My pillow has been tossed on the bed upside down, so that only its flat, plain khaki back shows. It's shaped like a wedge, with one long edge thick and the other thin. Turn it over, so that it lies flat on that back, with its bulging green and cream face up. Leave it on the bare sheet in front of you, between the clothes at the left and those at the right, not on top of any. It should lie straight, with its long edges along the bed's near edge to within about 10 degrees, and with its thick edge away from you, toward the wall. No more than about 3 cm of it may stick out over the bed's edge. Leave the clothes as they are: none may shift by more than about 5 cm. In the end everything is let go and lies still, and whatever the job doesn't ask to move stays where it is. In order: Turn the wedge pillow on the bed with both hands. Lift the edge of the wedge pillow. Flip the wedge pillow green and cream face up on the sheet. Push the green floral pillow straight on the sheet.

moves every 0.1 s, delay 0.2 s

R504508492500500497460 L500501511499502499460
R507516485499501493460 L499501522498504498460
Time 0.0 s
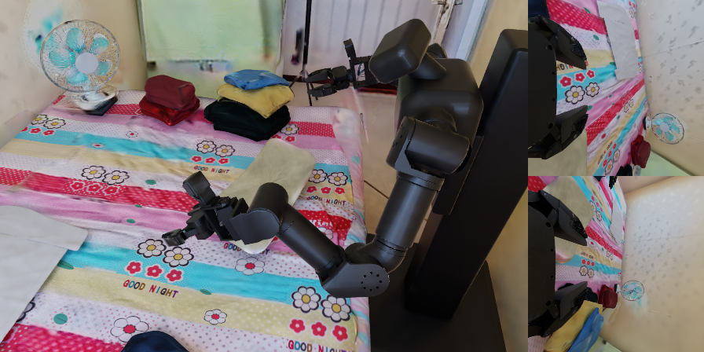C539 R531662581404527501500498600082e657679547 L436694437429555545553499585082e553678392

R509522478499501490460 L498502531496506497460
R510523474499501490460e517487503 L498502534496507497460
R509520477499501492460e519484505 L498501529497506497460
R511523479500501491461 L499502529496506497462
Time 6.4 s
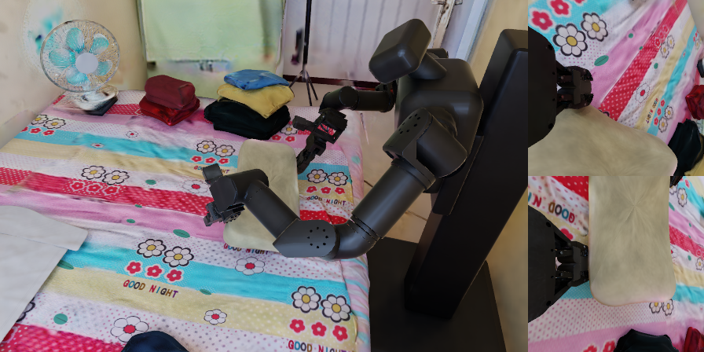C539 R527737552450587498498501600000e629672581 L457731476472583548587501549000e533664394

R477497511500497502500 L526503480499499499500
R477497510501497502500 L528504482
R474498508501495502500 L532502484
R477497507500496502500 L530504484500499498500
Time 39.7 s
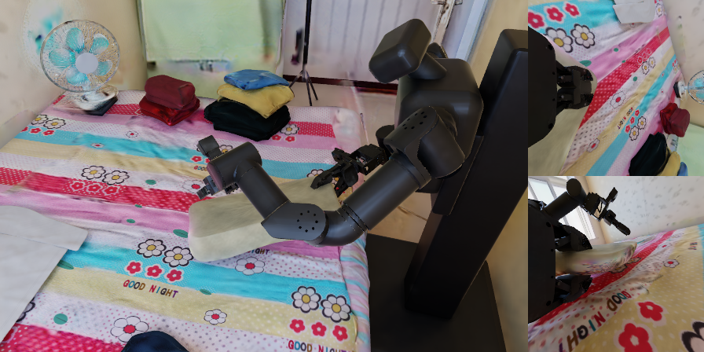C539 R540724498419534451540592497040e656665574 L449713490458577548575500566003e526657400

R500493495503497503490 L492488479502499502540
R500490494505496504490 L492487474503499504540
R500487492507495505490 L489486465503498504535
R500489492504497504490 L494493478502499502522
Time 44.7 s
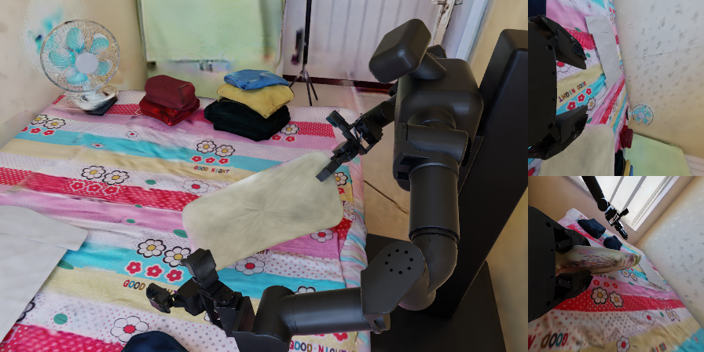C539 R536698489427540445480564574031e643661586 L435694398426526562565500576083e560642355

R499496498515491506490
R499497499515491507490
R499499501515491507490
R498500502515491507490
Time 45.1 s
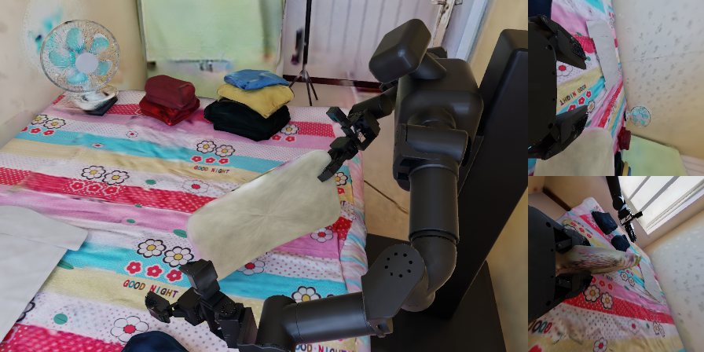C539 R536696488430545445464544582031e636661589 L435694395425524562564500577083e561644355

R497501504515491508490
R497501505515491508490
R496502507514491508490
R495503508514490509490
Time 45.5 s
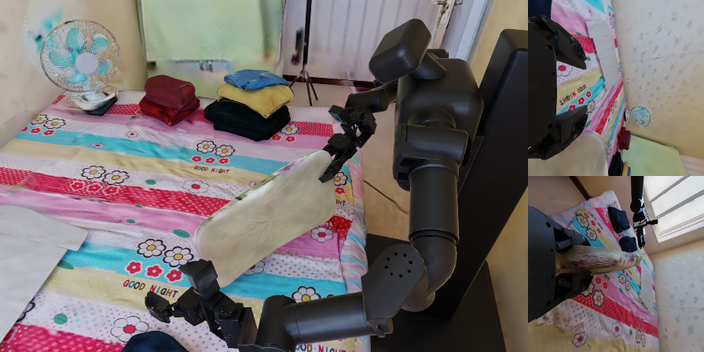C539 R535695488432548445450524583031e630661591 L435694395425524562564500577083e561644355

R495504509514490509490
R495504509513490509490
R494504509512490509490
R494505509512490510490
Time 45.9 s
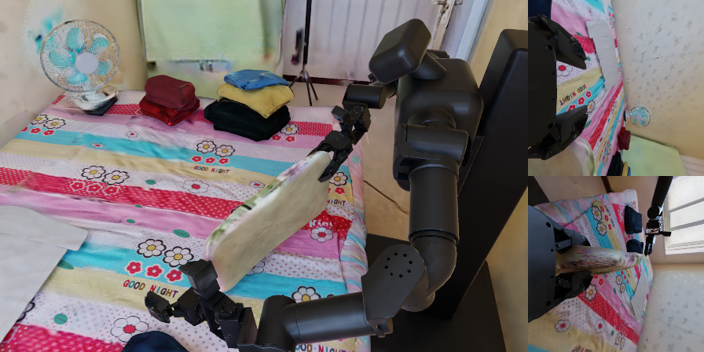C539 R533696491434550444434498575031e625658594 L435694395425524562564500577083e561644355

R494506510512490510490
R494507511511490510490
R493508512510490511490
R493509512510491511490
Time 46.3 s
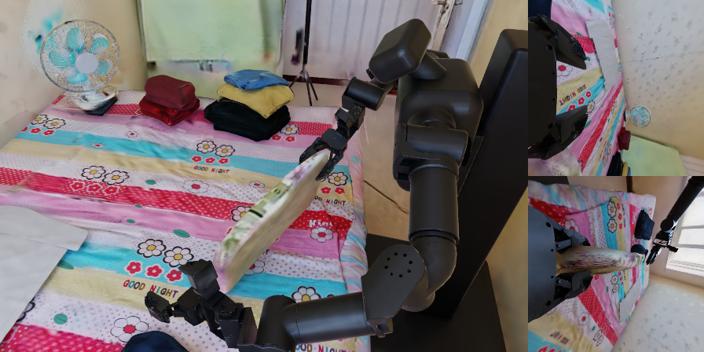C539 R531696494435549442426477564031e623653597 L435694395425524562564500577083e561644355

R494512513510491511490
R493512513509490511490
R493515514508491512490
R493517514508491513490
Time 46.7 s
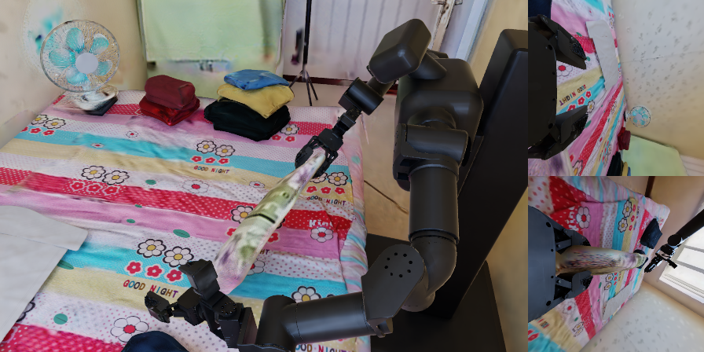C539 R527699498436546439424453545031e624648600 L435694395425524562564500577083e561644355

R493520514507491513490
R494522515507491513490
R494524515506492513490
R494524515506492514490
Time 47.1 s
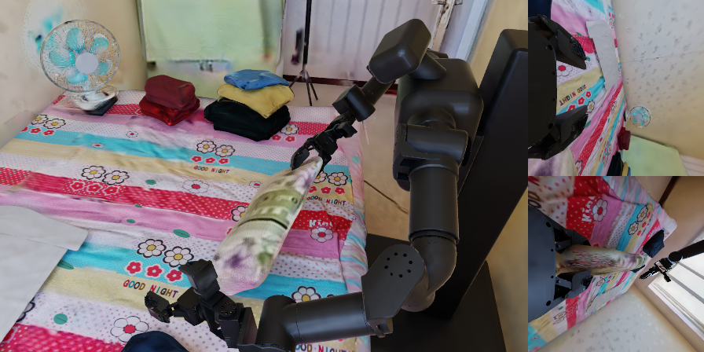C539 R525704503436539433430434528031e624647600 L435694395425524562564500577083e561644355

R494526515506492514490
R494527515506492514490
R495529515506492514490
R496528514505493512490
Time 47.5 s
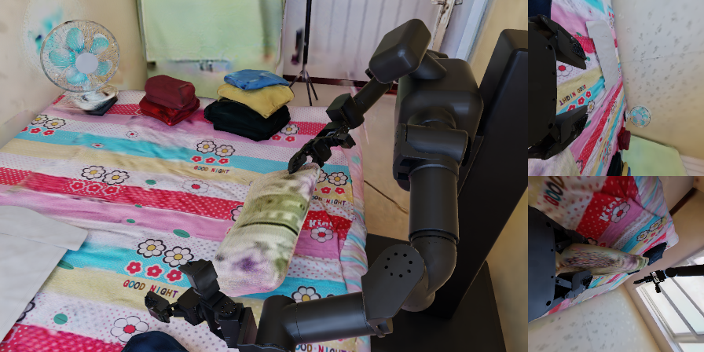C539 R522711507438531428445418513030e622651598 L435694395425524562564500577083e561644355

R498523511504496507490
R500520509504497505490
R501519508504497505490
R501520508504497504490
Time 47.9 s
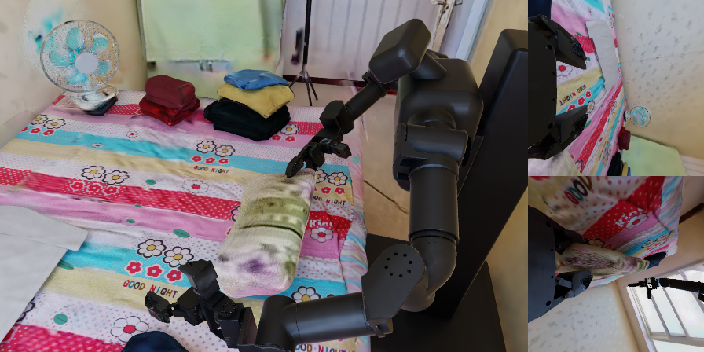C539 R520718510440524424459409503029e619657595 L435694395425524562564500577083e561644355

R502519508504498503490
R503517507503499501490
R504517506503499500490
R504518507503499500490
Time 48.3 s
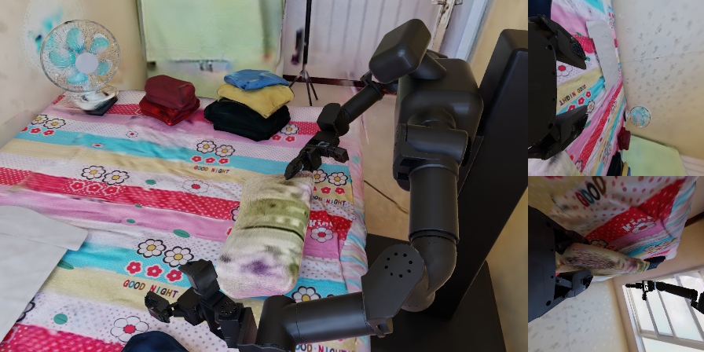C539 R519721511441521422467406500029e616659594 L435694395425524562564500577083e561644355

R504519507504499501490
R505519507504499501490
R505519507504499500490
R505517506503499499490
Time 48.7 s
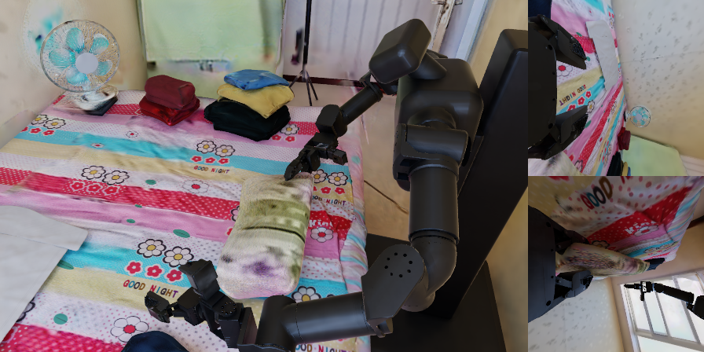C539 R518723512442519421472404498029e615660593 L435694395425524562564500577083e561644355

R505515506503500498490
R506514505503501497490
R506514505503501497490
R506514505502500497490
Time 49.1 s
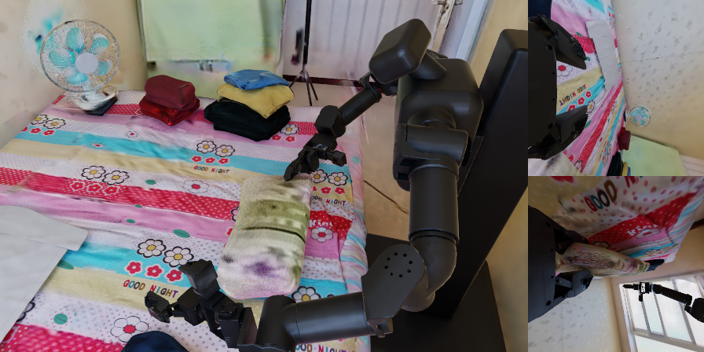C539 R518723512443519420474404496029e614661592 L435694395425524562564500577083e561644355

R506514505502500497490
R505513505502500498490
R505512505502501498490
R504511505502501498490
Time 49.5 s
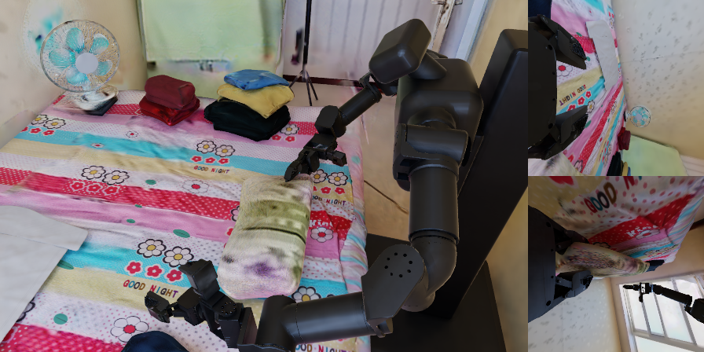C539 R518724512443519420473404496029e615661592 L435694395425524562564500577083e561644355

R504511505502501498490
R504511505502500498490
R504511505502500498490
R504511505503501498490
R505511504503501498490
R505511504502500498490
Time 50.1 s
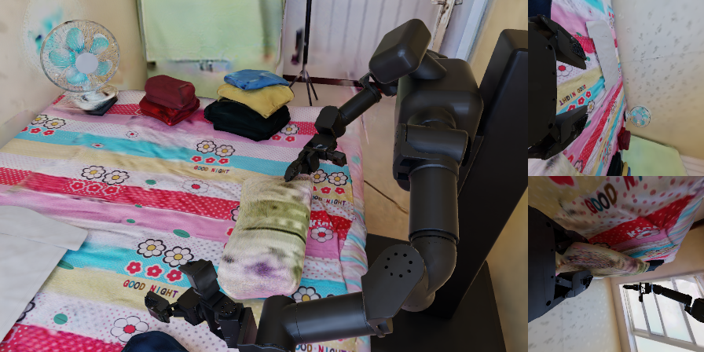C539 R518724512443519420473404496029e614661592 L435694395425524562564500577083e561644355

R504511504502500498490
R504510504502500498490
R504510504502500498490
R504510504502500498490
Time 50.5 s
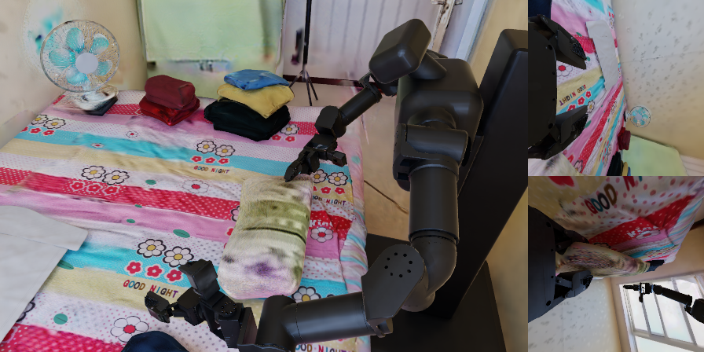C539 R518724512443519420473404496029e615661592 L435694395425524562564500577083e561644355

R504510504502501498490
R504510504502501498490
R505511504504500497540
R505511505505500497540
R506510507508500496540
R502498504508500497528
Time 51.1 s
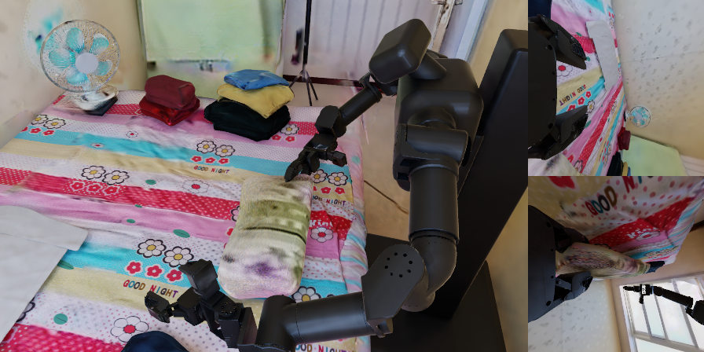C539 R519725512443521421472404495034e615661593 L435694395425524562564500577083e561644355

R502497505509499497517
R503497506508499498510
R505495510504500500505
R506492512
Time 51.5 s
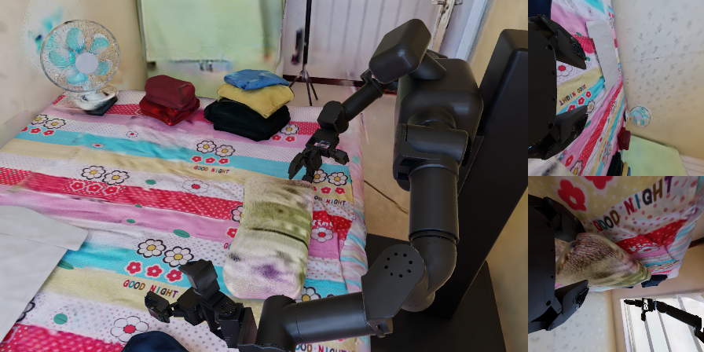C539 R522731516446538425465409479079e617657595 L435694395425524562564500577083e561644355

R510492517
R513491520
R515489524
R516485526
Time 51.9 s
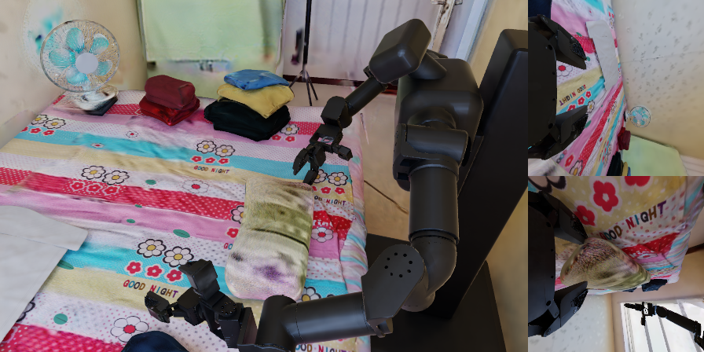C539 R526731521446540426464410476082e619652598 L435694395425524562564500577083e561644355

R511487518
R506475510
R505460506
R501455504
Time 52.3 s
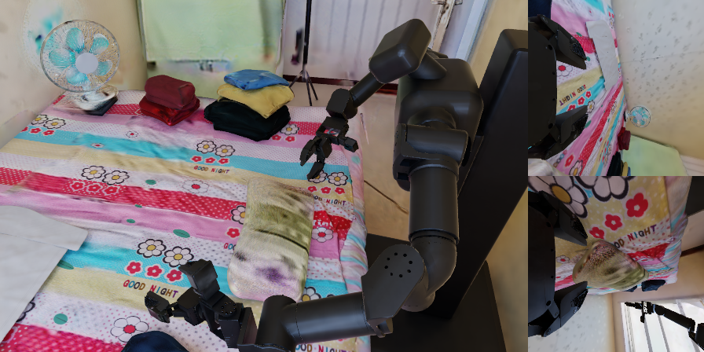C539 R533728532446541426464410476082e624643601 L435694395425524562564500577083e561644355

R499458498
R497473495
R496486496
R497493497
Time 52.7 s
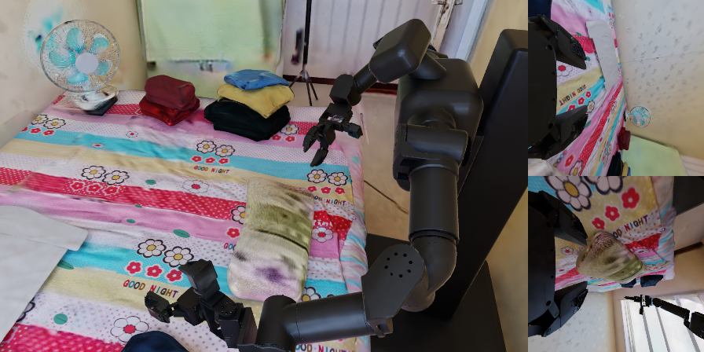C539 R535714535446541426464410476082e627632604 L435694395425524562564500577083e561644355

R497493497
R497493497
R497493498
R497495499
R498497499
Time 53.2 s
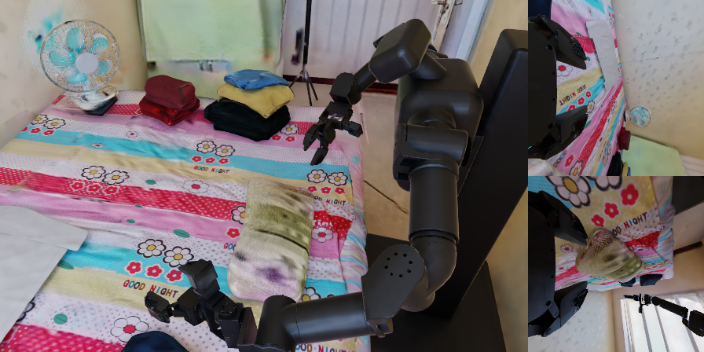C539 R535713534446540426465409477082e627631604 L435694395425524562564500577083e561644355

R499498499
hold
hold
hold
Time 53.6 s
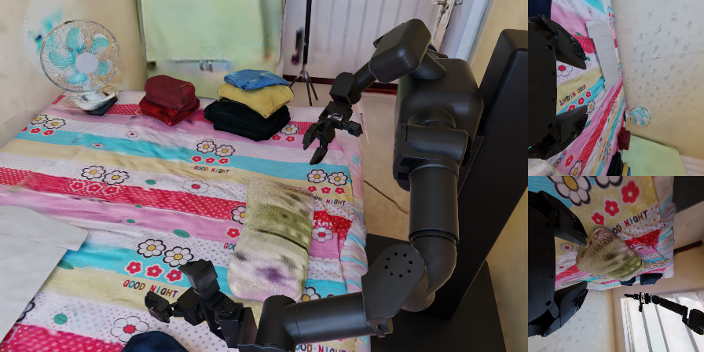C539 R534712534446539426465409477082e627631604 L435694395425524562564500577083e561644355

hold
hold
hold
hold
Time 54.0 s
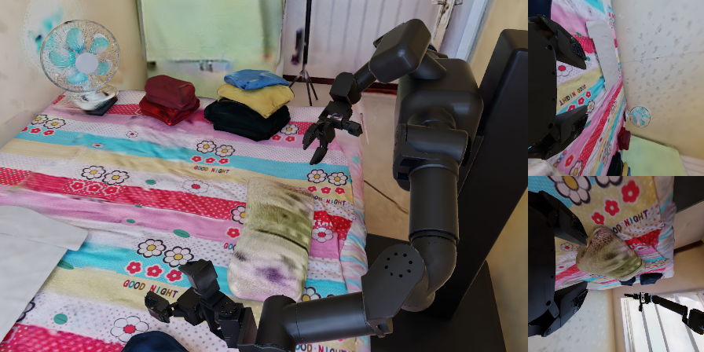C539 R534712534446539426465409477082e627631604 L435694395425524562564500577083e561644355

hold
hold
hold
hold
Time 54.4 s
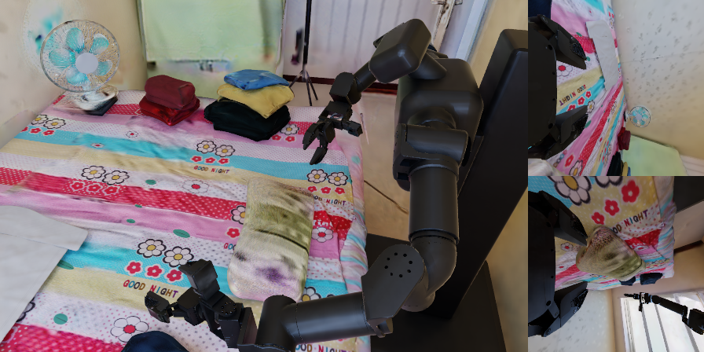C539 R534712534446539426465409477082e627631604 L435694395425524562564500577083e561644355

hold
hold
hold
hold
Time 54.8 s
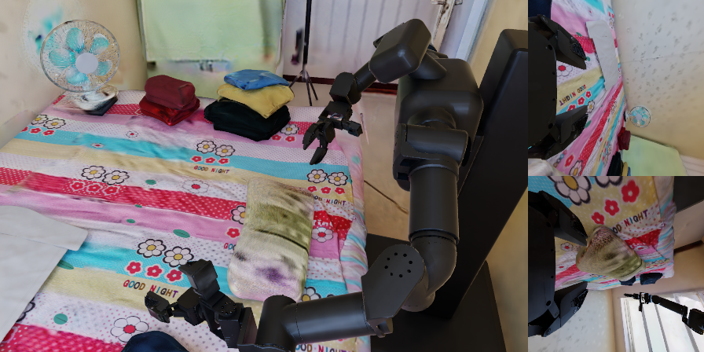C539 R534712534446539426465409478082e627631604 L435694395425524562564500577083e561644355

done
